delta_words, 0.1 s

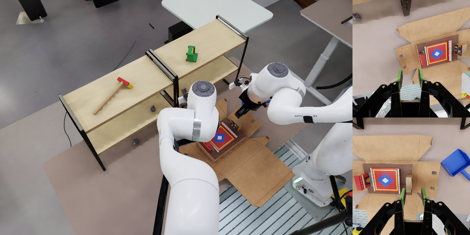R 299 1005 671, -16 97 17, 75 1 66, 43. L 81 945 526, 0 99 11, 90 -5 44, 44. Camera 1150, 0 84 54, 100 0 0

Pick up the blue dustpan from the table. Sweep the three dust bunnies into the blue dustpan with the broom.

R right 27 up 1 away 19 tipaway 1 ccw 6 tipleft 2 open 1 L left 43 up 35 near 20 tipaway 4 cw 8 tipright 1 close 1
